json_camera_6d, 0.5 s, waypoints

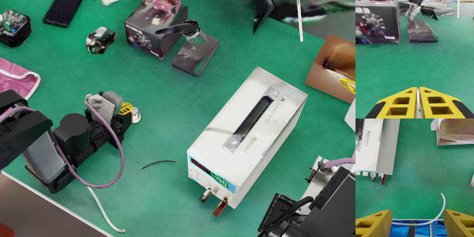R 182 155 639, 24 4 97, 87 43 -24, 52. L -120 -24 1038, 60 -58 55, 80 49 -35, 2. Camera 947, 0 -48 -88
{"right": {"position": [0.182, 0.155, 0.639], "rotation": [0.425, -0.903, -0.066, 0.872, 0.428, -0.237], "gripper": 0.052}, "left": {"position": [-0.120, -0.024, 1.038], "rotation": [0.072, -0.650, -0.756, 0.796, 0.495, -0.349], "gripper": 0.002}}

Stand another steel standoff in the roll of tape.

{"right": {"position": [0.181, 0.155, 0.638], "rotation": [0.425, -0.903, -0.063, 0.873, 0.427, -0.237], "gripper": 0.052}, "left": {"position": [-0.120, -0.017, 1.041], "rotation": [0.150, -0.624, -0.766, 0.780, 0.551, -0.296], "gripper": 0.000}}
